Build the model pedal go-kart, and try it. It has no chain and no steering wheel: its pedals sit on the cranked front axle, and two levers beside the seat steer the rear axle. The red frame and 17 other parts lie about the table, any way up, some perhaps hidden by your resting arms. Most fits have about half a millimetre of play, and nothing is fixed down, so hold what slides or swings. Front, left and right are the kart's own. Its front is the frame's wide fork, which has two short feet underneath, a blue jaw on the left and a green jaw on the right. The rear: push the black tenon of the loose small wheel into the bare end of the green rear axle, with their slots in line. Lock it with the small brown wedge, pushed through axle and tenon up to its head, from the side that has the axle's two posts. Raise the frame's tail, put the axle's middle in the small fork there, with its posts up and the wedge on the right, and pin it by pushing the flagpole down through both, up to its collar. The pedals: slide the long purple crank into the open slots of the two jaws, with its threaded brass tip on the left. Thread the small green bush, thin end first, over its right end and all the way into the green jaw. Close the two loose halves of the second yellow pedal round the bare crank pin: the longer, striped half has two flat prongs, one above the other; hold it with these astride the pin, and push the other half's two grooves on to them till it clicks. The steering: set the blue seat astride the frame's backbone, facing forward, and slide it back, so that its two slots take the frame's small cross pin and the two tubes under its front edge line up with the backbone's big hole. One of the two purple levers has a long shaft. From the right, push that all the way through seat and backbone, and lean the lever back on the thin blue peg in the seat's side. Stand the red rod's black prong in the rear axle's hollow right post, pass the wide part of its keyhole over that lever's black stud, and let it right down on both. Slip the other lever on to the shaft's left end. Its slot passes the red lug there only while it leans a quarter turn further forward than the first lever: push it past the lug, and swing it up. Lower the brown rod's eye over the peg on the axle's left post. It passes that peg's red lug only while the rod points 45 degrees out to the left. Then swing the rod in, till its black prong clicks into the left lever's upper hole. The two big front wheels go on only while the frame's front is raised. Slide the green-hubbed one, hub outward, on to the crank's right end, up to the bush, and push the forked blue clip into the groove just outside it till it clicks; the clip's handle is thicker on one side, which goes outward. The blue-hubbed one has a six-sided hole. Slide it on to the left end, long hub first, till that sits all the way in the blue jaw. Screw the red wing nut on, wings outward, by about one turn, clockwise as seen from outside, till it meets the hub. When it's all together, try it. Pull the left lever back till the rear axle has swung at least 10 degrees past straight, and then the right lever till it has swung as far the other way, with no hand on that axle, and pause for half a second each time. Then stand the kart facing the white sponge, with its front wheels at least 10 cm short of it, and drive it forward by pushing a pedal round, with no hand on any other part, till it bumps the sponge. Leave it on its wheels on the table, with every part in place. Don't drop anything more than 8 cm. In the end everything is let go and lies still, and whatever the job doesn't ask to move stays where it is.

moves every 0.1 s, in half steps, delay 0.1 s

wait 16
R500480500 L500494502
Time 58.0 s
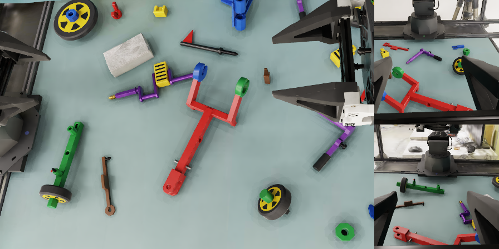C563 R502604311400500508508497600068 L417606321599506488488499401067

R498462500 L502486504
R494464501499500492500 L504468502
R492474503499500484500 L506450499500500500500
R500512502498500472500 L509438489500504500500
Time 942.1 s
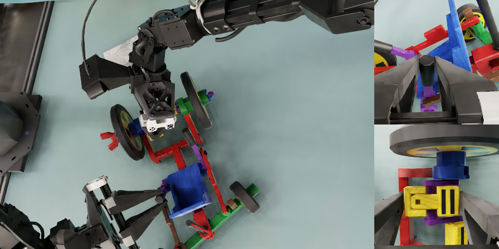C563 R441658318464587465467523592051 L450651283586522545530548418013

L494486523471500490490
L492488525471500490490
L490490525471500490490
L490490525471500490490
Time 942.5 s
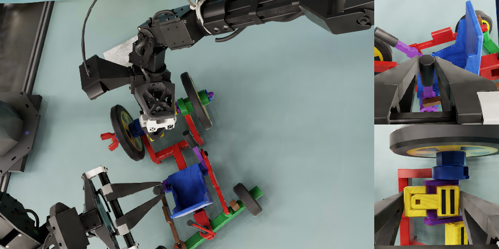C563 R441658318464587465467523591051 L449650287587525542534530411013

L488492525471502490490
L491494517483502493490
L491496515486502495490
L491496517485502493490
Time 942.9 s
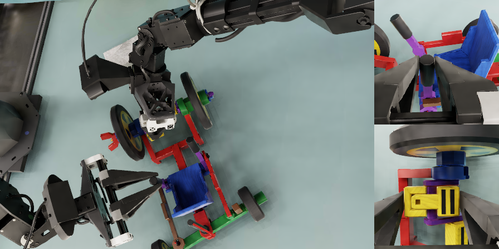C563 R441658318464587465467523591051 L448649290589526538535514407013

L492496519483500493490
L491496517483500493490
L490498519484500495490
L489498517483502493490
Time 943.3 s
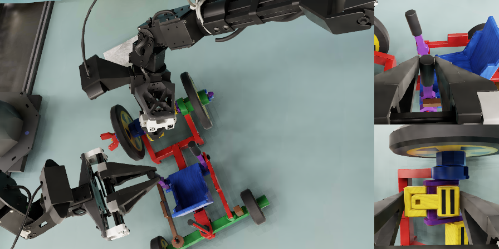C563 R441658318464587465467523592051 L447648292590527535536502407013

L493498513490502497490
L495500508
L496500504
L494498504
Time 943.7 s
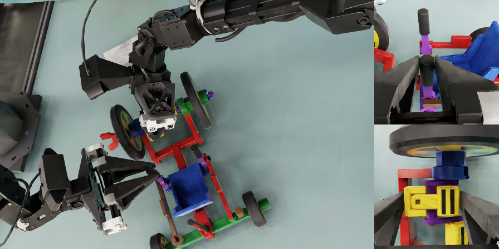C563 R441658318464587465467523592051 L447648294591527533535495407013

L494498504
L494500504
L494500504
L494498504
L494500504
L494500504
L494500504
L494500504
L494500504
L494500504
L496500502
hold
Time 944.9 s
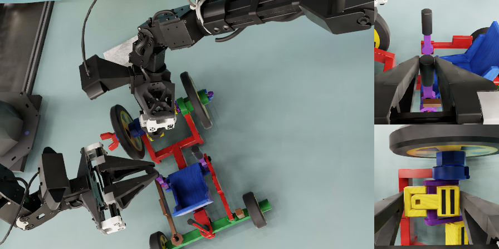C563 R441658318464587465467523592051 L447648294591527532535495406013

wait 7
L503500492510502501490
L509502483520502504490
L510504481525500506490
R499500494 L512504477525500506490
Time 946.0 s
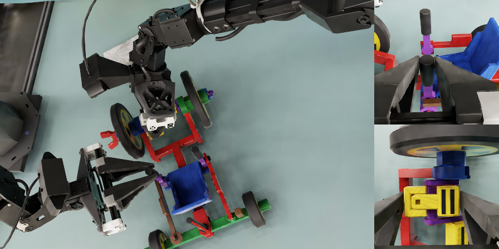C563 R441658319464587466467523592051 L447648293590526534534503406013

R499500494 L512506477525500508490
L512504477525500508490
L512506477525498508490
L512506477525498508490
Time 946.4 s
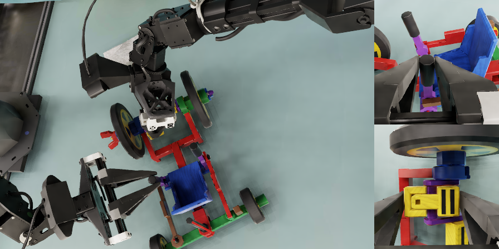C563 R441658319464587466467523592051 L448648290589525537533521408013

L512506479523498506490
L510506479521500506490
L509506483514500505490
L509506483514500505490
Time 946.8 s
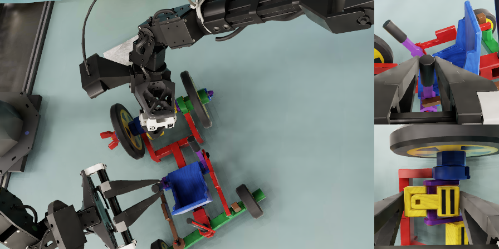C563 R441658319464587466467523592051 L449649287588524541531536412013

L511506483516498505490
L511508485514498505490
L507504489508498501490
L505504494
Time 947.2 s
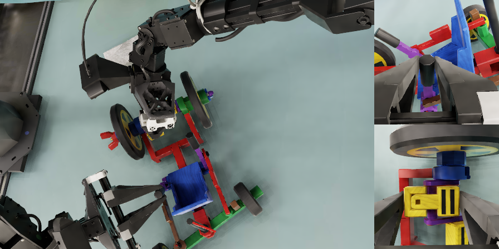C563 R441658319464587466467523592051 L450650285587523543530545416013

L503502494
L504502496
L504502496
L506502497
L506502497
L504502496
L503502494
L504502496
L506502496
L504502496
L504502496
L504502496
L506502496
L504502496
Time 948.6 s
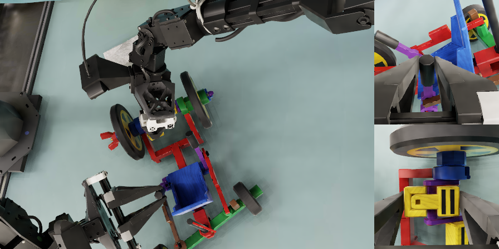C563 R441658319464587466467523592051 L450650285587523544530546416013

L504502496
L504502496
L504500496
L504502496
L504502496
L504502496
L504502496
L504502496
L504500496
hold
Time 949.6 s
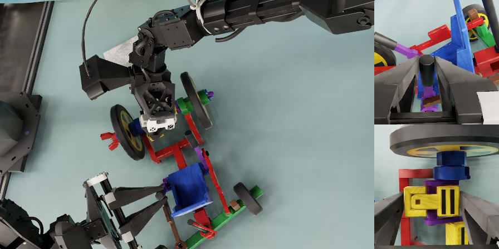C563 R441658318464587465467523592051 L450651284587523544530546417013

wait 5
R498500504
hold
L497496510490500495490
L494494521479498492490
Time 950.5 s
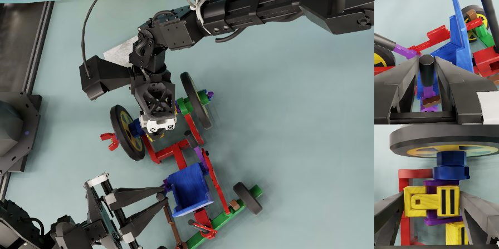C563 R441658318464587465467523591051 L450651284587523544531545416013

R500502504 L490490527473498490490
R501500506 L490490529471498490490
R501502506 L491490531471500490490
R501502506 L490494529471500490490
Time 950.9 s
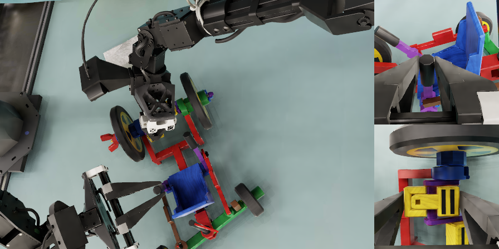C563 R441658318464587465467523591051 L449649287588524541534529410013

R501500506 L494496523481500494490
R499500506 L492496523486500495490
L492498523483500493490
L492498523481498494490
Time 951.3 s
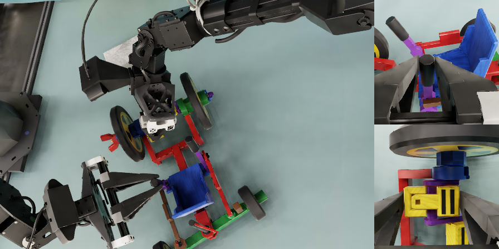C563 R441658318464587465467523591051 L449649289590524537534516407013

L492498523481498494490
L492498525481500494490
L492498523481500494490
L494500519490500497490
